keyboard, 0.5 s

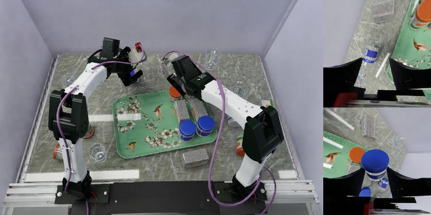R 132 782 602, 0 64 77, 73 -52 44, 67. L -121 821 679, 55 66 51, 46 27 -85, 86. Camera 962, 2 86 51, 100 -2 0

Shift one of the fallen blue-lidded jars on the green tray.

R> a50 f5 s44 i10 e3 j8 x41 L> a34 f17 w26 k2 e7 j3
